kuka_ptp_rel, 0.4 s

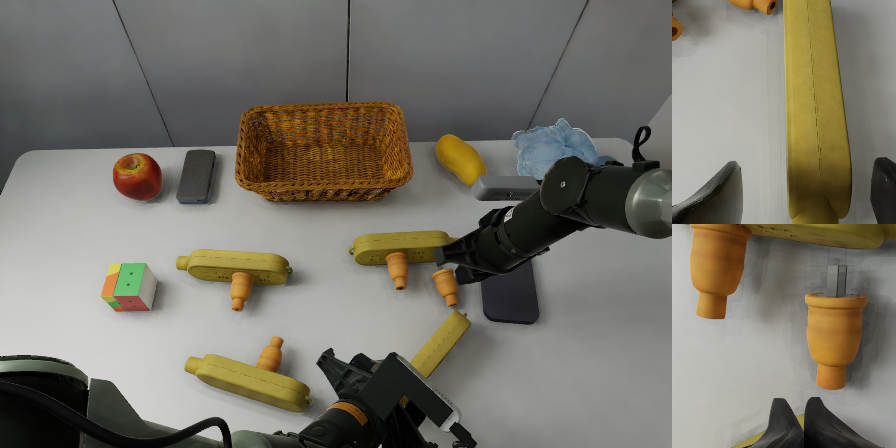R joints 12 103 -54 25 36 -20, 321 -177 101, 12 31 -94, 24 -93 -27, 6. L joints -81 113 -45 -60 -32 31, 175 -81 71, 55 -50 -67, -68 -73 -1, 55. Camera 9 3 687, 55 0 -83, 0 -100 0

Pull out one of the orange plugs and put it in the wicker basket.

R: PTP_REL {A1 3.74, A2 3.31, A3 -6.39, A4 -11.77, A5 5.43, A6 13.33}
R: GRIP(48.3)
L: PTP_REL {A1 -2.00, A2 -6.19, A3 3.37, A4 -4.25, A5 0.04, A6 3.53}
L: GRIP(55.6)
